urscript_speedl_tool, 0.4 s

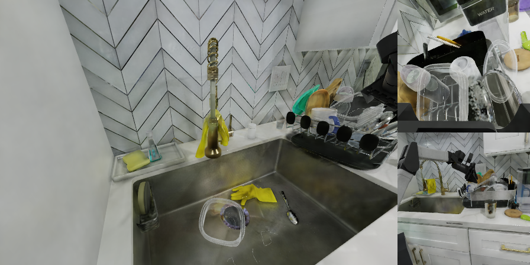R 582 163 478, 69 49 53, 36 41 -84, 47. Camera 600, -2 44 90, 100 5 0

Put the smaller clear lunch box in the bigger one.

speedl(in_tool([-0.006, 0.002, 0.033, -0.04, 0.06, -0.03]), a=5)
rq_move(146)
